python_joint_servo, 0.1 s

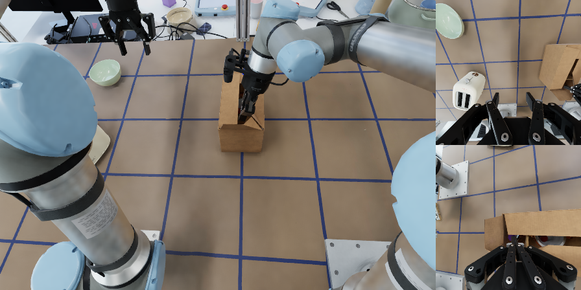R joints 108 -75 100 -108 -72 -70, 442 -3 166, -21 26 -94, 97 -3 -23, 0. L joints -85 -109 -68 -110 92 6, 555 300 323, -30 1 -95, -3 -100 0, 67. Camera 1 -2 775, 49 10 -87, 6 -100 -8
right.servo_j([1.890, -1.314, 1.738, -1.883, -1.256, -1.215])
right.gripper.move(0.000)
left.servo_j([-1.482, -1.898, -1.193, -1.921, 1.605, 0.112])
left.gripper.move(0.067)

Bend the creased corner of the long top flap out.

right.servo_j([1.868, -1.334, 1.718, -1.836, -1.257, -1.237])
left.gripper.move(0.066)
